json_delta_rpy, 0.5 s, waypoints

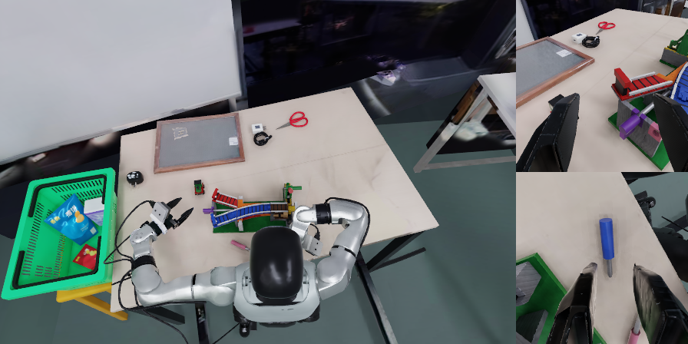R 154 -60 59, 0 5 -100, -93 37 2, 28. L 268 296 175, 74 -65 -18, -66 -75 1, 53. Camera -153 31 1095, 51 2 -86, -1 -100 -2

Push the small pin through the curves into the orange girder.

{"right": {"position": {"x": -1.4, "y": -14.2, "z": -5.5}, "rotation": {"roll": -3.0, "pitch": -0.7, "yaw": 4.6}}, "left": {"position": {"x": -0.1, "y": 0.0, "z": 0.0}}}
